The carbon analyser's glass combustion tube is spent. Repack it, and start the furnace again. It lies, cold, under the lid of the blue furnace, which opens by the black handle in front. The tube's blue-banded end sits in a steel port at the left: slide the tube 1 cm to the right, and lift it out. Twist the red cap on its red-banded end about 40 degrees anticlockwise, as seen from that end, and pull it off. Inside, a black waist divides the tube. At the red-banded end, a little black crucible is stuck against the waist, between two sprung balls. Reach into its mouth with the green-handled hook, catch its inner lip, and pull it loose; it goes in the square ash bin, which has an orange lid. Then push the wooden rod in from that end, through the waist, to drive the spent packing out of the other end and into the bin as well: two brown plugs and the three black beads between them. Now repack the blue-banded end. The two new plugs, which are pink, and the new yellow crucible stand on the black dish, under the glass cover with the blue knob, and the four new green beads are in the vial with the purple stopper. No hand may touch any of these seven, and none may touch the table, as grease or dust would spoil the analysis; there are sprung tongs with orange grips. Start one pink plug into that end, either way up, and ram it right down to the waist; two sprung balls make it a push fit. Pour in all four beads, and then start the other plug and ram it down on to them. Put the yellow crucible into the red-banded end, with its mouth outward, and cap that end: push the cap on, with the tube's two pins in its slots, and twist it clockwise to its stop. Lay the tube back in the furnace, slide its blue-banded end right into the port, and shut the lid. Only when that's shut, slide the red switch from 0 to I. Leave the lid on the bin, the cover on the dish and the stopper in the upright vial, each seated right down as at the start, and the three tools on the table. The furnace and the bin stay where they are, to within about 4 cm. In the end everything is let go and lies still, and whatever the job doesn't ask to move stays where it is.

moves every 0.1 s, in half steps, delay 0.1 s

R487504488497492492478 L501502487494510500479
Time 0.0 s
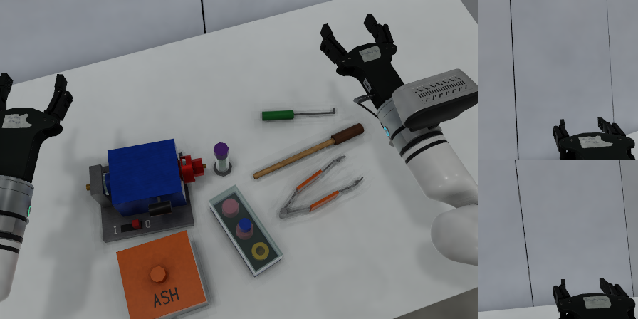C566 R539626361466504594594509534062e595591249 L430621333502500600600501498062e447588212

R477506478496486483478 L502506473489520500479
R458510455493472469486 L495506464488524504487
R440514439491460459500 L498506462486524503500
R435514432491454459500 L502508451479534504500
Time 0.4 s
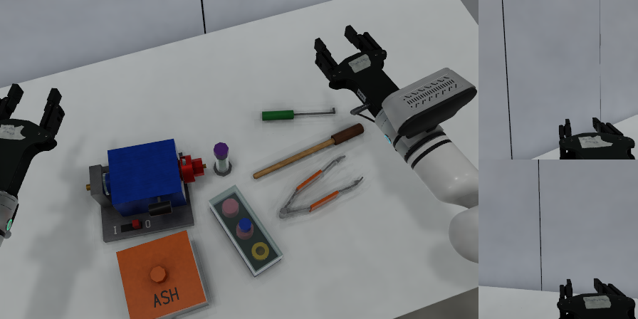C566 R532628355453515587588495548041e601590247 L432622328515508599599498485042e439585208

R435512432492452460500 L508514438474542507500
R435514432492450460500 L506514431471542514500
R434514434492450462500 L513516430469542518500
R437514438489452463500 L525514428469542522500
